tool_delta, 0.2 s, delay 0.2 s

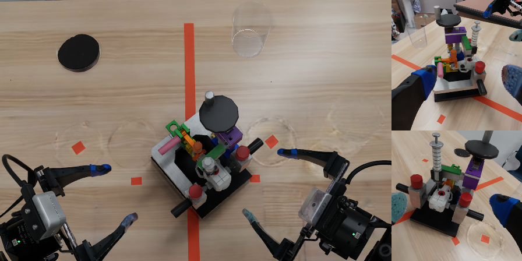R 99 642 127, -80 23 56, 53 -18 83, 93. L -103 611 106, 86 12 50, 50 -1 -86, 69. Camera 816, 0 95 30, 100 0 0

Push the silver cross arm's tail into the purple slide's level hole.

R508498520483478512501 L500500500500500500501
